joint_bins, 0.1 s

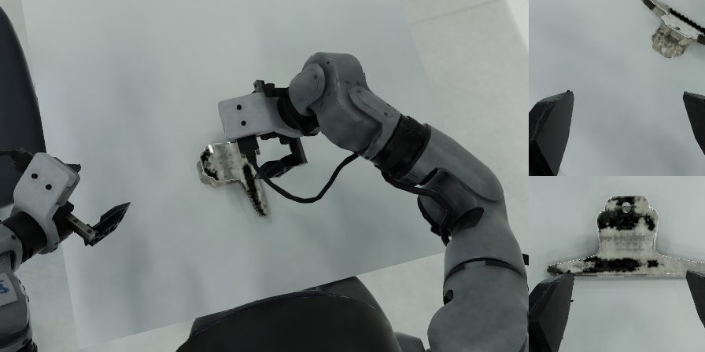R joints -54 -31 36 4 -3 43 73, 294 -30 72, -2 53 -85, 100 0 -2, 80. L joints -16 49 11 -22 -6 56 -68, 282 174 107, 44 -60 -66, -78 -62 4, 78. Camera 103 8 722, 22 -6 -97, -28 -96 0

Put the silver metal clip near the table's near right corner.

127 132 129 131 127 129 126 255 128 128 128 128 128 128 128 255
